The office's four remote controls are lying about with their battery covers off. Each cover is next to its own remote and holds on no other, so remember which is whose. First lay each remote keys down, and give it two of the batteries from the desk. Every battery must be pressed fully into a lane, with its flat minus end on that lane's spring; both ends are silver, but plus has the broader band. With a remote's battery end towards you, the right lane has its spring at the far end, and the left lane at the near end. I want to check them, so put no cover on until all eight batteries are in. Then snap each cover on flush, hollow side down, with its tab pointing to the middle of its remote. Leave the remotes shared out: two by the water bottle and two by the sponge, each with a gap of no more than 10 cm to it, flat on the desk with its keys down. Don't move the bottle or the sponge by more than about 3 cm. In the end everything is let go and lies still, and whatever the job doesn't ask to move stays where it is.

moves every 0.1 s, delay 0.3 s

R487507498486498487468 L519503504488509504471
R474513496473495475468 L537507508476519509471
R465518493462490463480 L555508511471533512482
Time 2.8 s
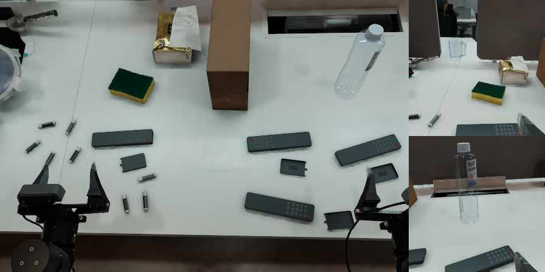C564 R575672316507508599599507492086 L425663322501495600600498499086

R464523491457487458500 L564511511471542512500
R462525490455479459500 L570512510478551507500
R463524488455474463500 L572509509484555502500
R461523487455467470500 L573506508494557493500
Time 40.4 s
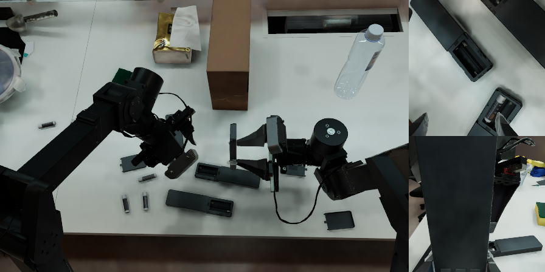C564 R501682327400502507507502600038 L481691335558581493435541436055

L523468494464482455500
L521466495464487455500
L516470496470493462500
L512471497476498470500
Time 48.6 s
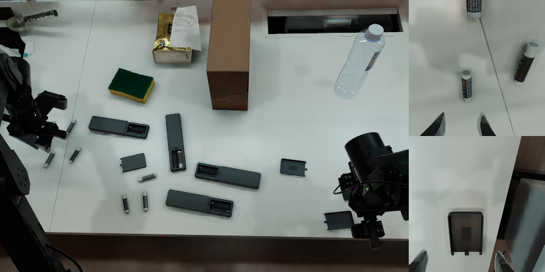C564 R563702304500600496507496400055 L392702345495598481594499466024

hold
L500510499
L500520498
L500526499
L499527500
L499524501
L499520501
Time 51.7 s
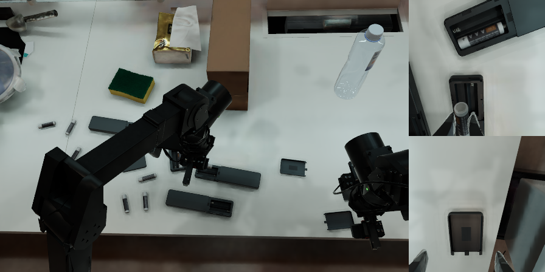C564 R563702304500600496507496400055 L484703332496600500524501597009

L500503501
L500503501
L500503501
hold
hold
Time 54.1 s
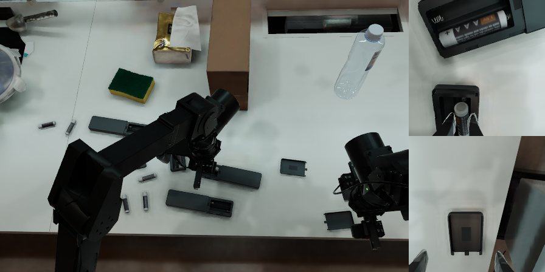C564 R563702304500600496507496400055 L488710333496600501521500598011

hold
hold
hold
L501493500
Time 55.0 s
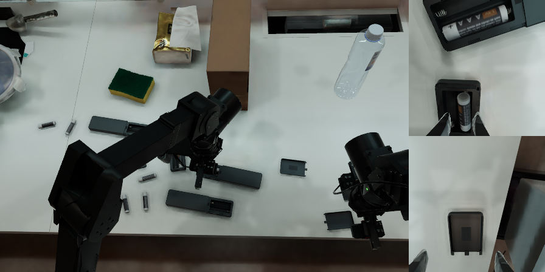C564 R563702304500600496507496400055 L488707333496600501521500598007

L500512500
L500515500
L500514500
L500513500
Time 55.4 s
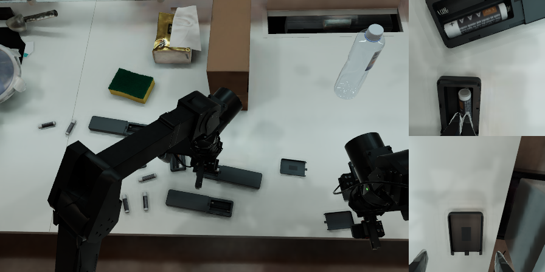C564 R563702304500600496507496400055 L488708333496600501521500598000

L500511499
L500508499
L500508499
L500508499
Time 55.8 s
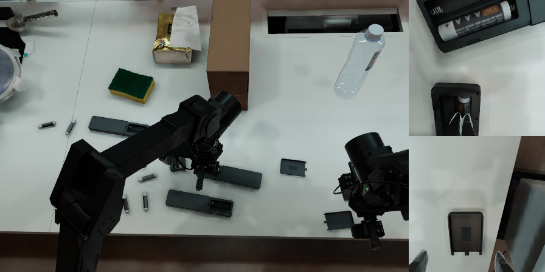C564 R563702304500600496507496400055 L488710333496600501521500598000

L500508499
L500508499
L500508499
L500508500
L494487499499497501500
L489466498499495502500
L461461493498485507523
L436467491498476512523
L419483489497469516517
L419490488498469516500
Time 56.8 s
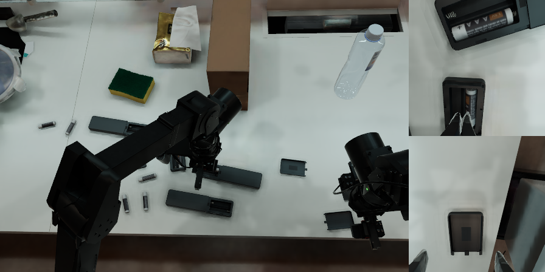C564 R563702304500600496507496400055 L485702332494600501516500599006

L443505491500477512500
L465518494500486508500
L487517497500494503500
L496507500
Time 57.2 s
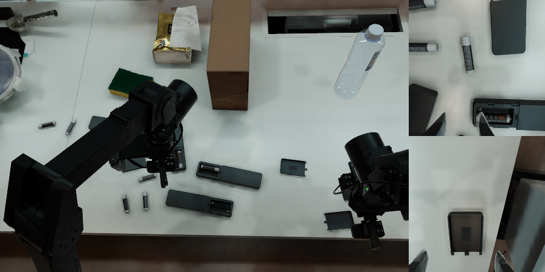C564 R563702304500600496507496400055 L456697329477597494479501598023

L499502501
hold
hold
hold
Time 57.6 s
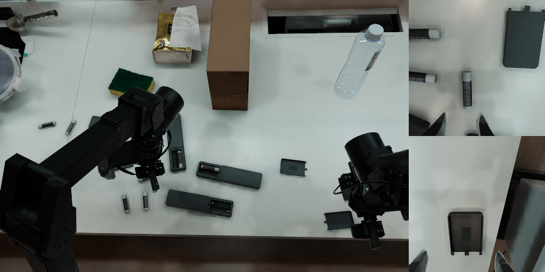C564 R563702304500600496507496400055 L453701328475597493475500597023

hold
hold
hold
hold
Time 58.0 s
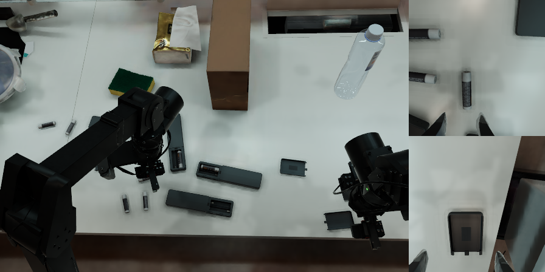C564 R563702304500600496507496400055 L453701328475597493475500597023

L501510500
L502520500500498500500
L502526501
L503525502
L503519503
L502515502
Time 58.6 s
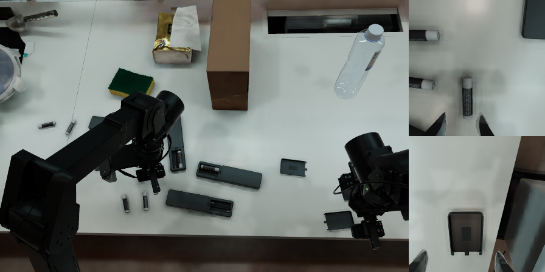C564 R563702304500600496507496400055 L453707328474596492473501596023

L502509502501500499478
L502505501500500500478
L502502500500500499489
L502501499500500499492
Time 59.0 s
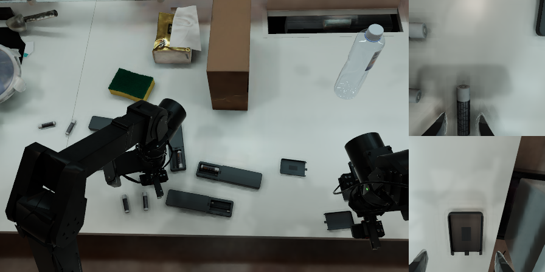C564 R563702304500600496507496400055 L453713328474596493473499596012

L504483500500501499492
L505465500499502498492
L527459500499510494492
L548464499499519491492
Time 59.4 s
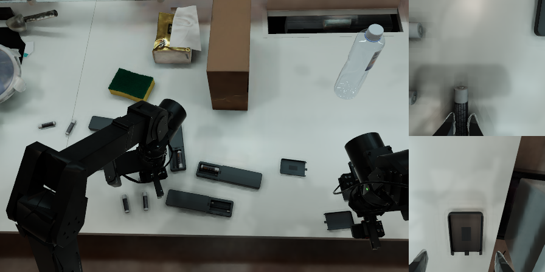C564 R563702304500600496507496400055 L453712328474596493473500596009

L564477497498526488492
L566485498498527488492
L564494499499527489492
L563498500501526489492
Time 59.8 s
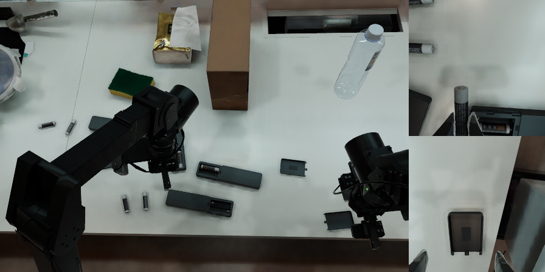C564 R563702304500600496507496400055 L468699330482598497491501600009

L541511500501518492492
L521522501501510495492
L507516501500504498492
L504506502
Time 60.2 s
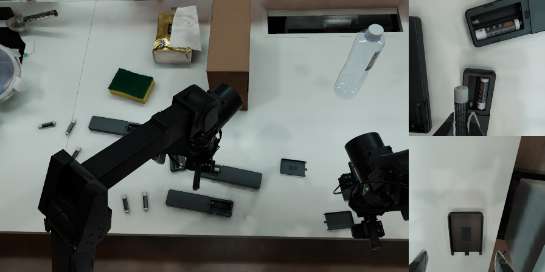C564 R563702304500600496507496400055 L490699329494600500522501598009

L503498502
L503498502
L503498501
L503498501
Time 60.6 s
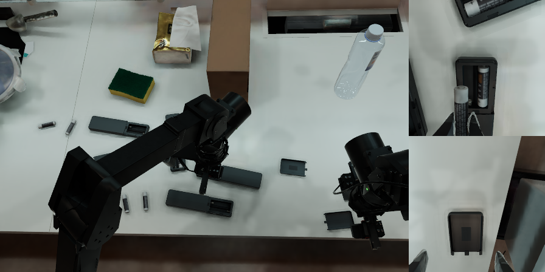C564 R563702304500600496507496400055 L491704328495600500524501597009

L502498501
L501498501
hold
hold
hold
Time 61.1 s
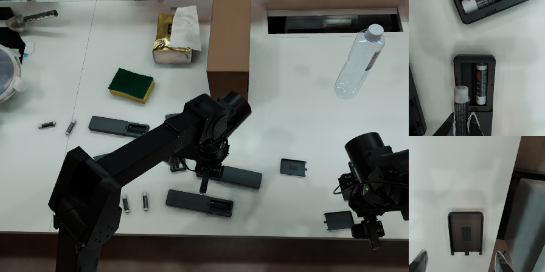C564 R563702304500600496507496400055 L491704329496600500525501597009

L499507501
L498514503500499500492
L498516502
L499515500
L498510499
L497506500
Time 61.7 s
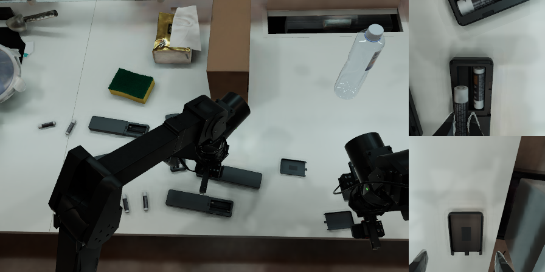C564 R563702304500600496507496400055 L491707330496600501524500597009

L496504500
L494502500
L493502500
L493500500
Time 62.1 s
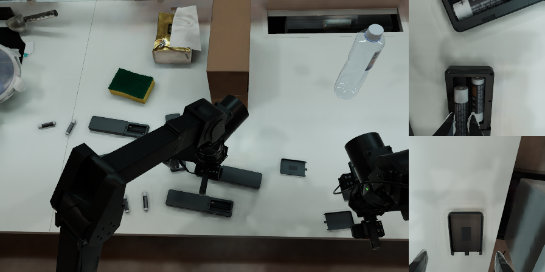C564 R563702304500600496507496400055 L490709330496600501524500597009

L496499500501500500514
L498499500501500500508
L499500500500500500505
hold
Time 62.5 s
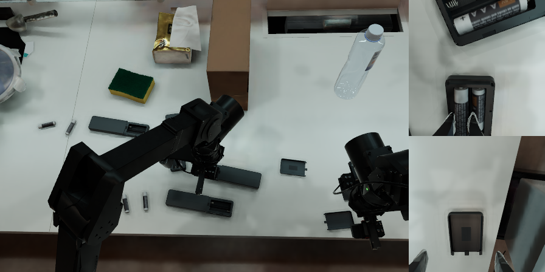C564 R563702304500600496507496400055 L488710330496600500524501597011

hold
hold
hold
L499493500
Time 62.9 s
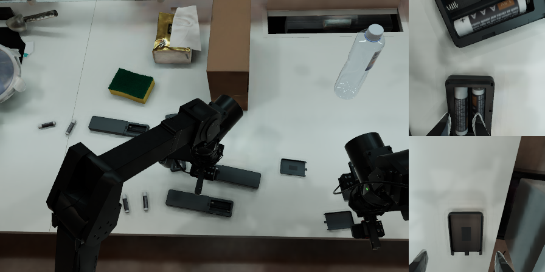C564 R563702304500600496507496400055 L488710330496600500524501597017

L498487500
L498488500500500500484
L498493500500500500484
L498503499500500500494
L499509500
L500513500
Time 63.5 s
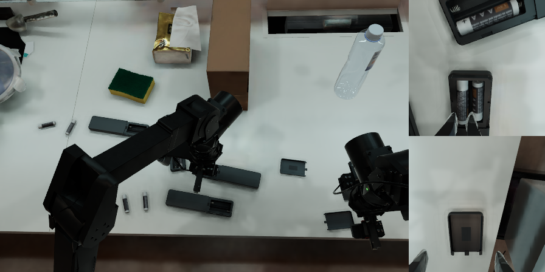C564 R563702304500600496507496400055 L488706330496600500524501597000

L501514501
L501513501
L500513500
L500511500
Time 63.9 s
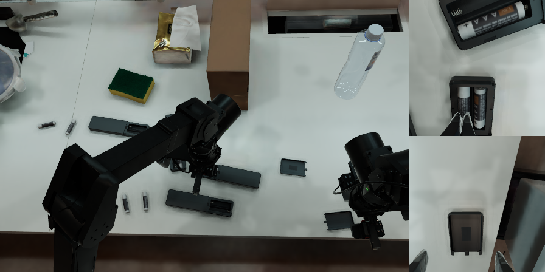C564 R563702304500600496507496400055 L488709330497600501524500597000

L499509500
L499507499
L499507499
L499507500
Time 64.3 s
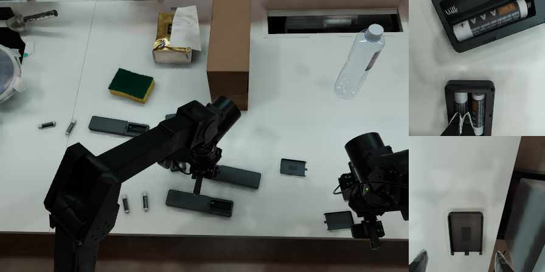C564 R563702304500600496507496400055 L488710330497600501524500597000

L499508500
L499507499
L499507499
L496489500499502501500
L493470500500504501500
L467466503502518501523
L445471506504532500523
L429486508505542501517
L429494508506547501500
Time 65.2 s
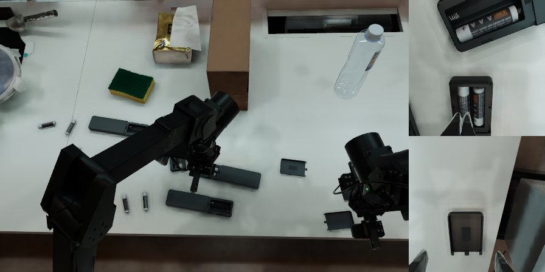C564 R563702304500600496507496400055 L484703331498600502532498595006

L432497510507549501500
L433496511508549501500
L432496510508549502500
L432496510508549503500
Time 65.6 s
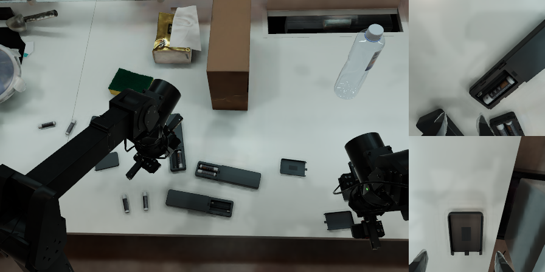C564 R563702304500600496507496400055 L457698335501600508574494567023

L433497511509549504500
L433497511509549504500
L435498511509548504500
L437499511509547505500
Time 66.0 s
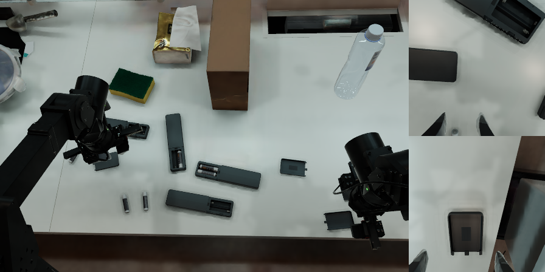C564 R563702304500600496507496400055 L430697340505599516598492517023

L458511509507534504500
L477521506505522502500
L494517505503511500500
L500507505502505499500
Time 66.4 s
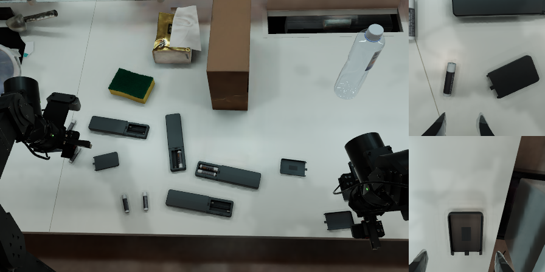C564 R563702304500600496507496400055 L406697343509597521595498468023

L500501505
L501501503
L501501503
L501501503
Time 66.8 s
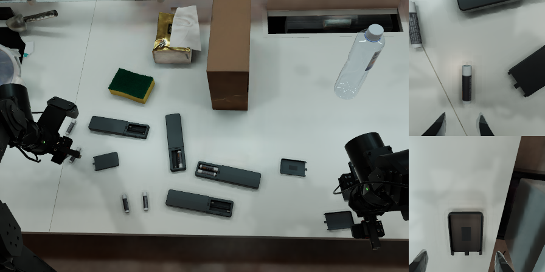C564 R563702304500600496507496400055 L406701344511597521591499458023

L501501502
hold
hold
hold
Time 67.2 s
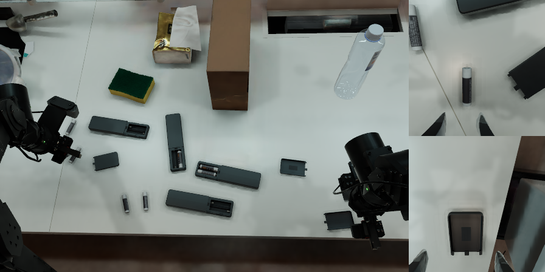C564 R563702304500600496507496400055 L406701344512597522591498458023

L500510501
L500520501
L501526500
L501525501
L500519502
L500515502
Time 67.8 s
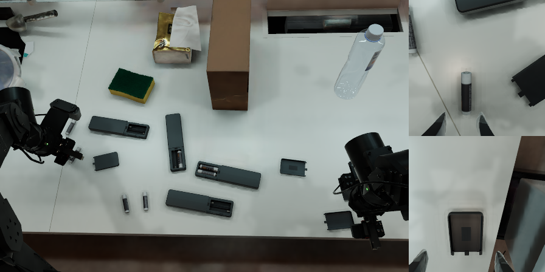C564 R563702304500600496507496400055 L406707344512597522591498458023

L500508501501500501478
L501505500500500501478
L499502499500500501489
L499501498499500501492
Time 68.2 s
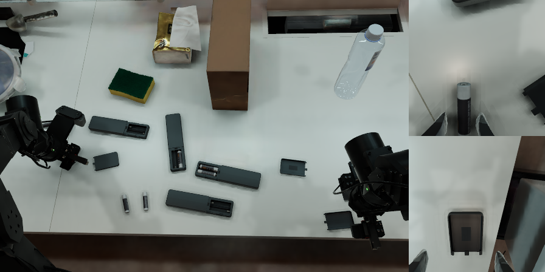C564 R563702304500600496507496400055 L406713345513597523591498458012

L504481496499502502492
L508460495499504502492
L534459487499515505492
L558471479497524507492
